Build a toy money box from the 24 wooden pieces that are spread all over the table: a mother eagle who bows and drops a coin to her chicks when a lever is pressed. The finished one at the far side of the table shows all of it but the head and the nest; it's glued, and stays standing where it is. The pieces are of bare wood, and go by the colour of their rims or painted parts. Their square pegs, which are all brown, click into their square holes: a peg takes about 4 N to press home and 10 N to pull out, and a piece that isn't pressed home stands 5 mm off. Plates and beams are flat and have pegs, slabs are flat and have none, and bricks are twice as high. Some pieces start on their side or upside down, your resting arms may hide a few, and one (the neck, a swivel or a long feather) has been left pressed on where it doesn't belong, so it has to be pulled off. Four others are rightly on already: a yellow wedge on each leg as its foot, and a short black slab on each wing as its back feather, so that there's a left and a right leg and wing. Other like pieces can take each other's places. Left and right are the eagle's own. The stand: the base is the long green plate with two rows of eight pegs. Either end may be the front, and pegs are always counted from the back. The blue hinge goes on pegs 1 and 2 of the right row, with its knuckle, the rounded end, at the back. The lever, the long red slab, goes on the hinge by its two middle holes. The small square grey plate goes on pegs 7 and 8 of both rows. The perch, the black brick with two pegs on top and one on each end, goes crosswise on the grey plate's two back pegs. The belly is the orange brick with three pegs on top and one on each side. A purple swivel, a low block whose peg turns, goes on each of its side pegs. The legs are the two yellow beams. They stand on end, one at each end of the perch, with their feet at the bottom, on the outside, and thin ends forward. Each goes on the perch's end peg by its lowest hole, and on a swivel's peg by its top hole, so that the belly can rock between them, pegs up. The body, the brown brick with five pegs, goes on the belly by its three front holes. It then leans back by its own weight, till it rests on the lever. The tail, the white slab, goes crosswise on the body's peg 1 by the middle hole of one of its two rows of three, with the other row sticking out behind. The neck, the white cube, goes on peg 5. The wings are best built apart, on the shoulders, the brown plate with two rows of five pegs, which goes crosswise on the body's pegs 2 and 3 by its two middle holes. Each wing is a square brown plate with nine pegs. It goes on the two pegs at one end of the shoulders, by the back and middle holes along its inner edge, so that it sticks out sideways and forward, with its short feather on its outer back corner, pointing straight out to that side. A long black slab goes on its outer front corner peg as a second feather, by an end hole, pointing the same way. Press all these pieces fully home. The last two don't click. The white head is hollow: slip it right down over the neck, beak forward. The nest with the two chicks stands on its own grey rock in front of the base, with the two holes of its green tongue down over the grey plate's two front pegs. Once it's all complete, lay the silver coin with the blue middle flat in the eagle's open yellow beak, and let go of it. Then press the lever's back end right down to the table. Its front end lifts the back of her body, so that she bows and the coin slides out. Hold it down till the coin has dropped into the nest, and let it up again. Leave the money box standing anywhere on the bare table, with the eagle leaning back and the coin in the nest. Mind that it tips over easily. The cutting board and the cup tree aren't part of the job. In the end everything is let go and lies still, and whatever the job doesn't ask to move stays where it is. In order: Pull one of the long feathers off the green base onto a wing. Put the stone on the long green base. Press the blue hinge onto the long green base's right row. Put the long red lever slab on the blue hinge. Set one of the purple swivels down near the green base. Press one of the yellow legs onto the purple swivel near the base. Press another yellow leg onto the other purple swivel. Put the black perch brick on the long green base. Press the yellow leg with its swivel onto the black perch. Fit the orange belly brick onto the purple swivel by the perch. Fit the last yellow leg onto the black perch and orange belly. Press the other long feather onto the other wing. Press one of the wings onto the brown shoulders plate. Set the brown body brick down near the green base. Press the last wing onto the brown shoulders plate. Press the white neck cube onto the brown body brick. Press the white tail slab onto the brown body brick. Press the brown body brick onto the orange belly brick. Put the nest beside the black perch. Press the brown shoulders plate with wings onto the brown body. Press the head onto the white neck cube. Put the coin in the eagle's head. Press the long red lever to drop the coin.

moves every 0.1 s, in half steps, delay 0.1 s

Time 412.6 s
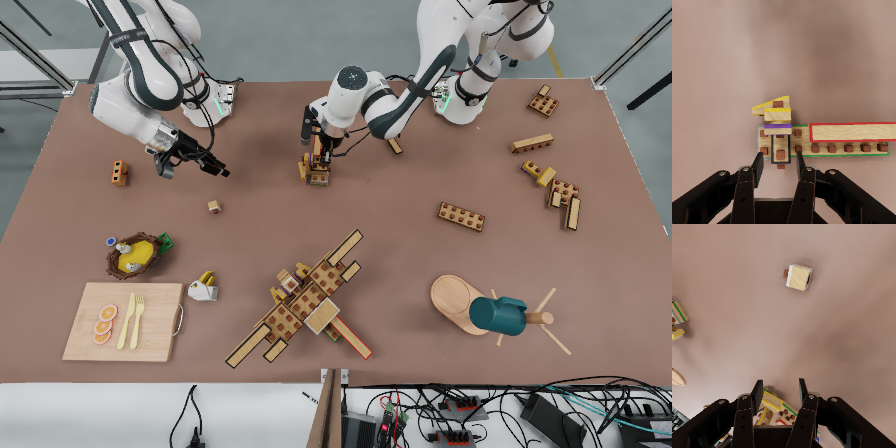C570 R406697369551586497446534577048e358562457 L486707385474597502509501600044e594578421

R420478504484478505500
R418480506484476507500
R408482505484472509500
R426482506486476505500
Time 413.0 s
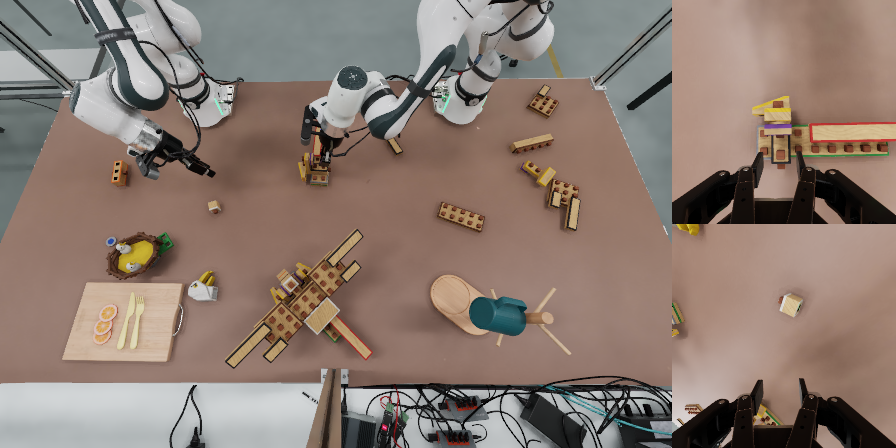C570 R394697368546589498436534569048e357562460 L486707385474597502509501600044e594578421

R424482506488476505500
R420482504488476505500
R410482501488472507500
R426480496488478505500
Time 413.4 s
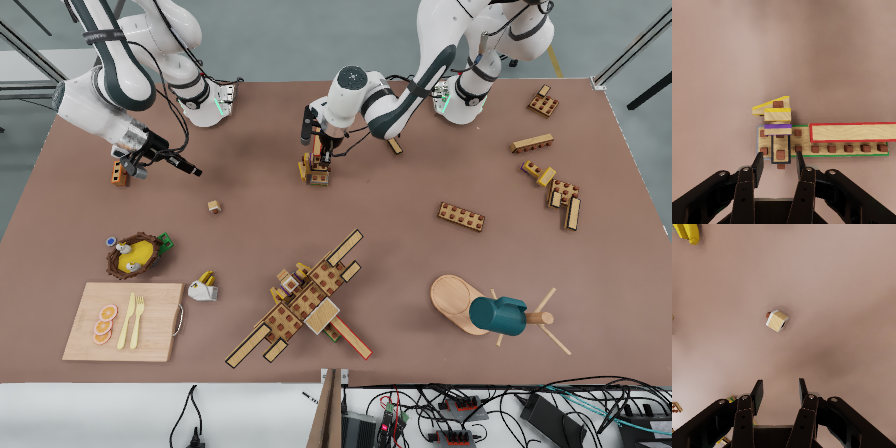C570 R383698369542591500428533562048e356562461 L486707385474597502509501600044e594578421

R422480496490478505500
R418482498490476507500
R408484499491472510500
R424486498492476508500
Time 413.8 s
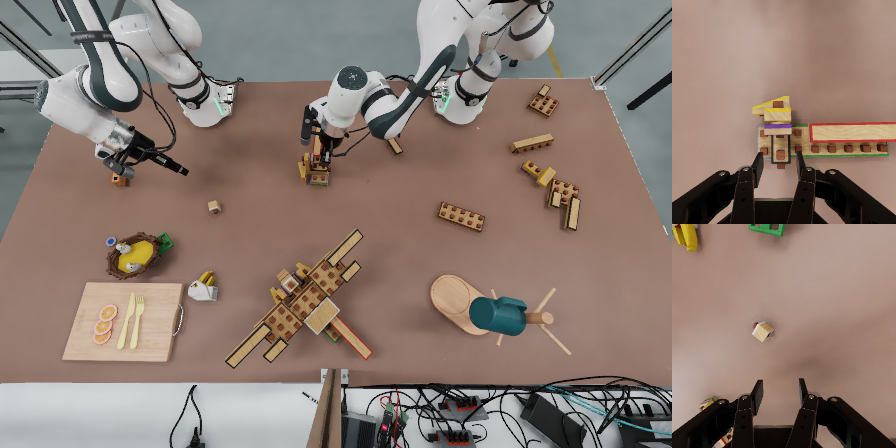C570 R370698370536593502420530552048e356562462 L486707385474597502509501600044e594578421

R422488498494476508500
R416494500496474508500
R404496501495472510500
R418498500498478508500
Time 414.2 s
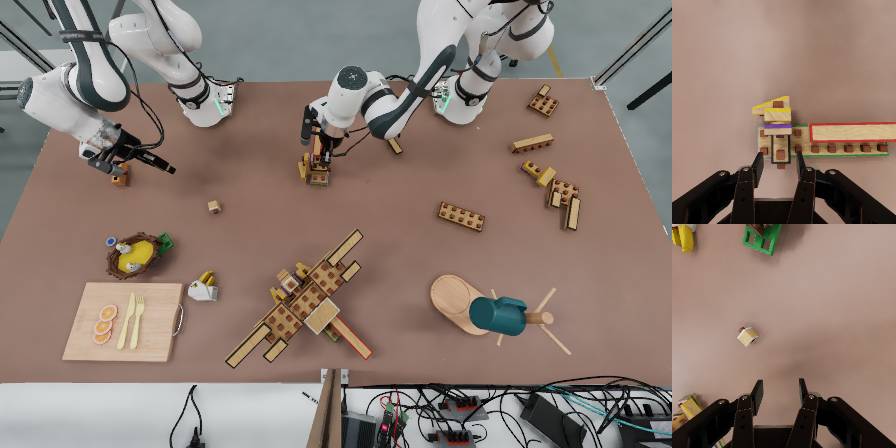C570 R358697370531595503413527542048e356563463 L486707385474597502509501600044e594578421

R414502502499478510500
R410506503501474510500
R402510505501472512500
R416508502502476508500
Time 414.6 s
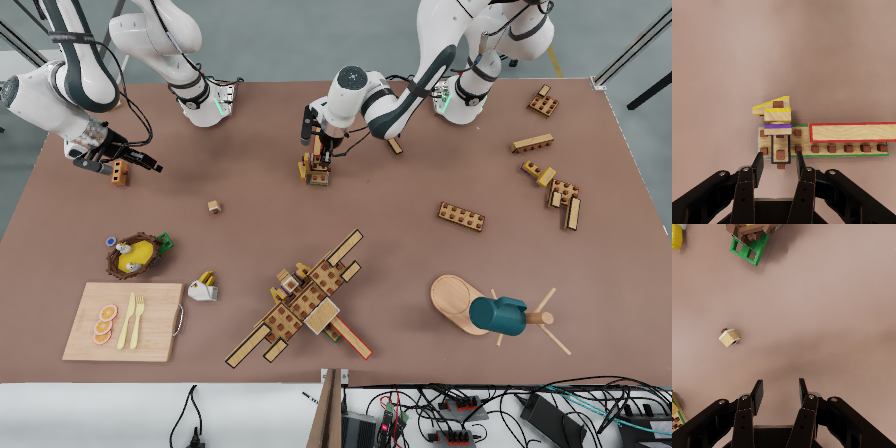C570 R346697372525597505408522533048e356563462 L486707385474597502509501600044e594578421

R414510504504476508500
R409510507505474510500
R399510509505472510500
R415508508506478508500
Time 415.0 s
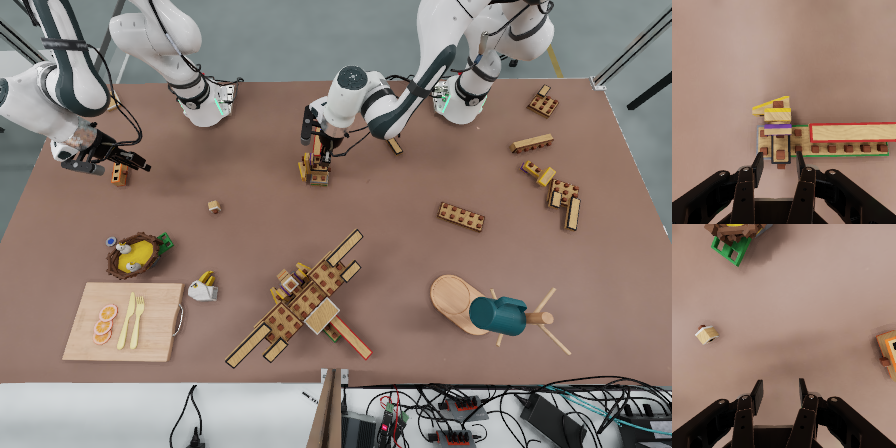C570 R334699373519598508404517524048e355562458 L486707385474597502509501600044e594578421

R413510510506476508500
R409510513508474508500
R401512517508472508500
R417510514508478506500
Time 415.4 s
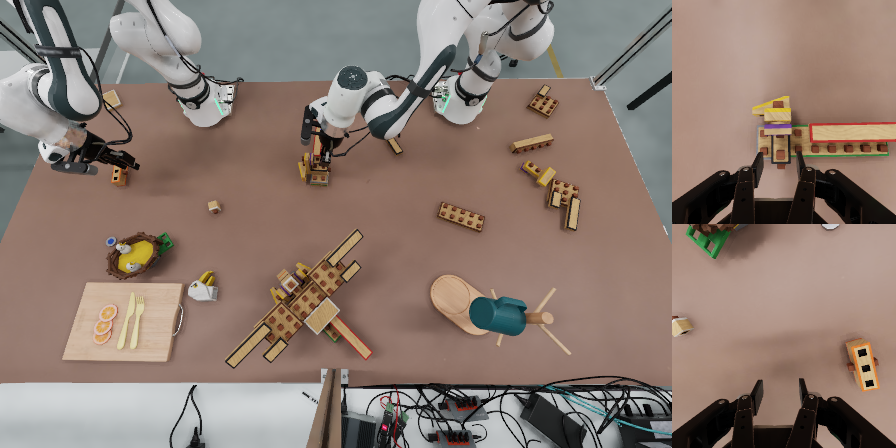C570 R323701376513598512402511514048e355562454 L486707385474597502509501600044e594578421

R415512518508478506500
R413516520510476509500
R403518523510472509500
R419516518508476506500
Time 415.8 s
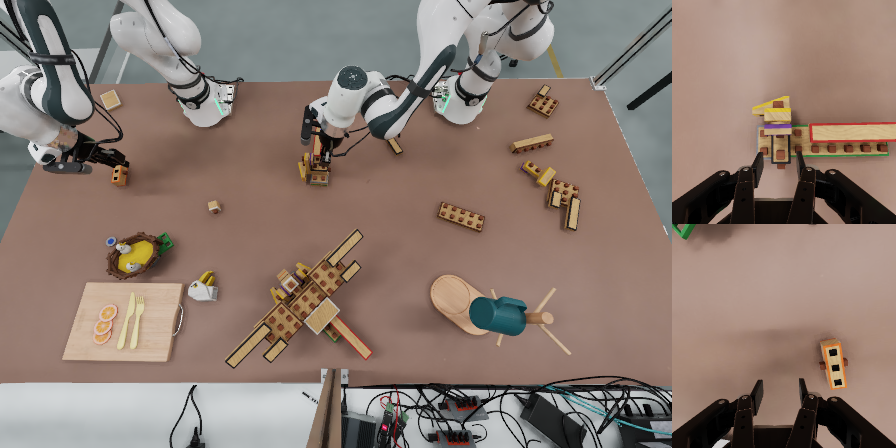C570 R311703379507598517400506505048e354563449 L486707385474597502509501600044e594578421

R419520518508478506500
R425524518508478506500
R429526518508478506500
R435526517506480504500
